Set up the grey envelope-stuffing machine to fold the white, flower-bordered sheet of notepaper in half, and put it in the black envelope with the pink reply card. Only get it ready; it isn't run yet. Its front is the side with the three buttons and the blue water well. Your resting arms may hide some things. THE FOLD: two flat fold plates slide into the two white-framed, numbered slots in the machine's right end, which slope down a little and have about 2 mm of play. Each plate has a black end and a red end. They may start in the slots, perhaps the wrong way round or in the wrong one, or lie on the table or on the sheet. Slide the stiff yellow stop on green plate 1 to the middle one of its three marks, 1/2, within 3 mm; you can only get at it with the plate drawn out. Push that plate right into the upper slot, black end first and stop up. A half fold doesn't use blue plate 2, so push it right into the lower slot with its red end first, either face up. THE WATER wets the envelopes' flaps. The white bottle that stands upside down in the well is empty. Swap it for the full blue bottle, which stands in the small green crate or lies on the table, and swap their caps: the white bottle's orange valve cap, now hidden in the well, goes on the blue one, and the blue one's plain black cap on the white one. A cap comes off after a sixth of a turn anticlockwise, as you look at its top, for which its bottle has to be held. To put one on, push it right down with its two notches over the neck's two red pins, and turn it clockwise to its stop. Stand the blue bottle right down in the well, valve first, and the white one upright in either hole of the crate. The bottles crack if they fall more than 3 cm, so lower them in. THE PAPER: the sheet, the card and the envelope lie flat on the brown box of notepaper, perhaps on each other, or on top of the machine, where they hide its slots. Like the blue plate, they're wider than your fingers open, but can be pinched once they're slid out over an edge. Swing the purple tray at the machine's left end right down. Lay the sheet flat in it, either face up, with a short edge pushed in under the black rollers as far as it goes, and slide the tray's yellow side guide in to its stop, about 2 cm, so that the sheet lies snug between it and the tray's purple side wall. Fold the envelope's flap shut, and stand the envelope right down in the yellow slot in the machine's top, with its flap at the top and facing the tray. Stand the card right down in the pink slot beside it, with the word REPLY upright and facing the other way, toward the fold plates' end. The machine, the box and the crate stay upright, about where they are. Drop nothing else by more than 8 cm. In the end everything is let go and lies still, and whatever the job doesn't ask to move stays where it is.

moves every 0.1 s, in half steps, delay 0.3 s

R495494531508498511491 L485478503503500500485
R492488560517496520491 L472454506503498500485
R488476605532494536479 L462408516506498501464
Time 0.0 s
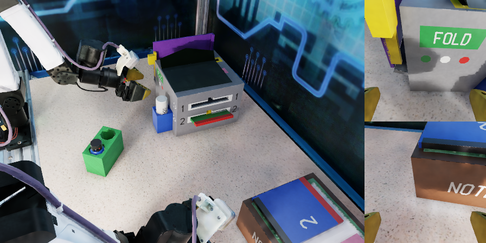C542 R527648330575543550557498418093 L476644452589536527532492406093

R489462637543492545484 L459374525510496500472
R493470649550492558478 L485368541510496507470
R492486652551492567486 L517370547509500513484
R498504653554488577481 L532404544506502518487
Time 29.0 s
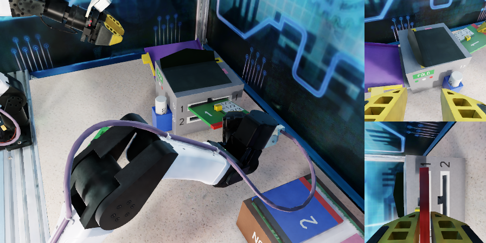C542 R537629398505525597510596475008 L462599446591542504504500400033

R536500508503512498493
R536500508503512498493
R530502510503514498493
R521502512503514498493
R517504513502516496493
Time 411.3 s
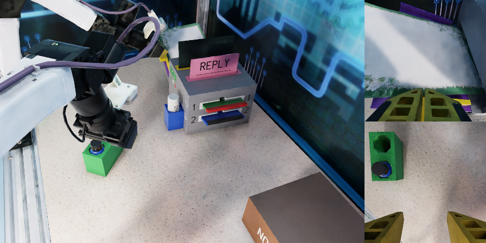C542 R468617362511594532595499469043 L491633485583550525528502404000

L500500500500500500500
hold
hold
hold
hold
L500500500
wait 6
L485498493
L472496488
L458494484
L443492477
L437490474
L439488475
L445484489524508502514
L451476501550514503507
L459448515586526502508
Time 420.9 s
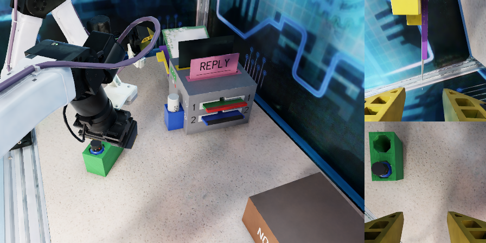C542 R468617362511594532595499469043 L478630503594499535488593534037

L496514444497498517485
L512526439495496524489
L527544436490494530484
L527562438486490535489
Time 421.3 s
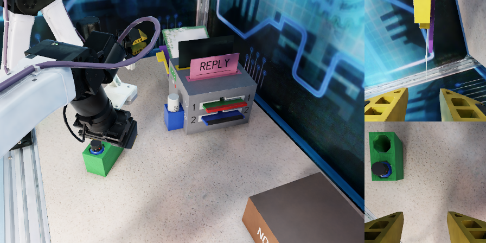C542 R468617362511594532595499469043 L471628497594500535488593535026

L519570449484486539484
L516572454485484541489
L516564478489484535500
L518556501493486528500
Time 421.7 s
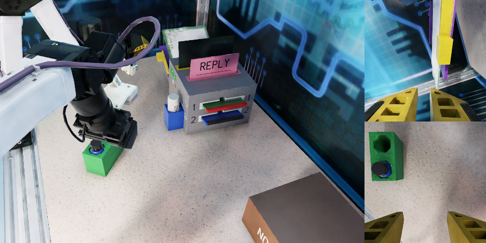C542 R468617362511594532595499469043 L477629484594508532481593533001

L510552517494488522500
L510538520497490517500
L509532516498492514500
L509534513499494513500
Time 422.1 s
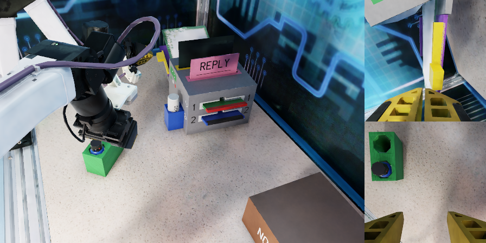C542 R468617362511594532595499469043 L479633480592518535472592528000

L510534510499494513500
L510532510499496513500
L509530508498496511500
L504526505497498510500
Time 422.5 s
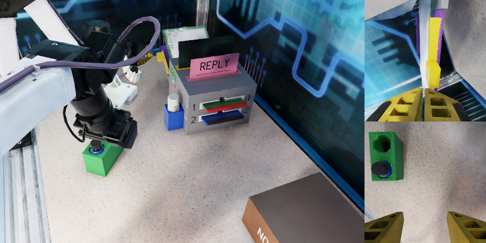C542 R468617362511594532595499469043 L479633481591519536470591528000

L501518502499500506500
L502508499
hold
L502496499
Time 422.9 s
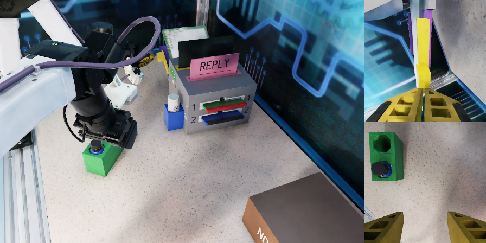C542 R468617362511594532595499469043 L480637482590524538465590527000

L502494499
L500496500
hold
L500496500
L502496499
L500496500
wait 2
L508496504
L516494505
L522494506
L522500503
L521508502
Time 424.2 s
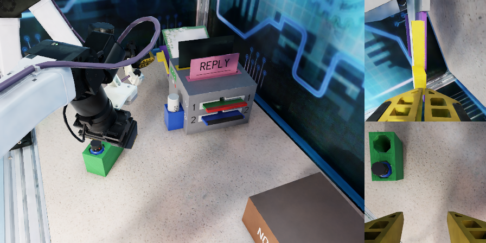C542 R468617362511594532595499469043 L481636482590523538465590527000

L520512503
L514512502
L513512501496498505500
L514512502496498505500
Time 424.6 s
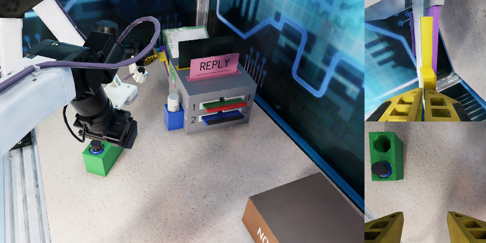C542 R468617362511594532595499469043 L485635483590521537467590529000

L513512501
L514512502
L514512502
L513512501
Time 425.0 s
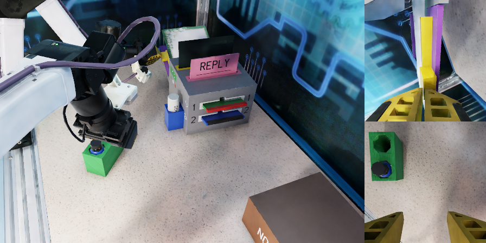C542 R468617362511594532595499469043 L487635484590522537466590529000

L507512500
L507512500
L507512500
L507512500
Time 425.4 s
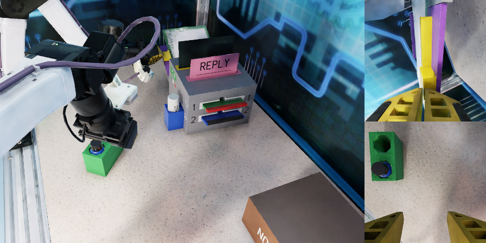C542 R468617362511594532595499469043 L488635484590522538466590529000

L507512500
L507512500
L507512500
L507512500
L507512500
L507512500
L507512500
L507512500
L507512500
L507512500
L507512500
L487510492
L468508486
L449506478
L430504472
L424486471
L428474476
L445484456477496492514
L465498432452494488510
L480512405421488484520
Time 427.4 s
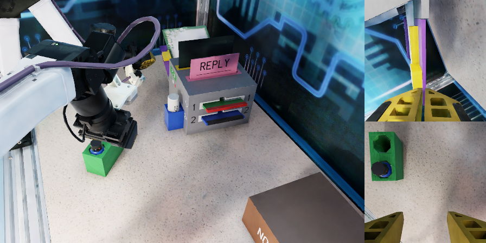C542 R468617362511594532595499469043 L478637480589525538463589526000

L487524391398480483511
L485534392382470485521
L484540400376460487514
L484544407374452491522
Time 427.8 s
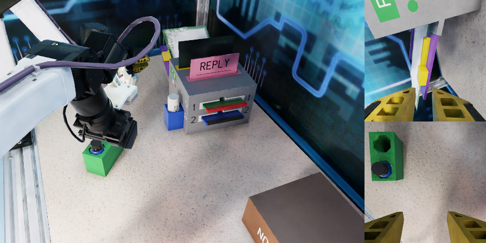C542 R468617362511594532595499469043 L477636468590529532469595501021

L485546409372446495515
L489540414376440497523
L499524417379434494515
L514506418382426492515
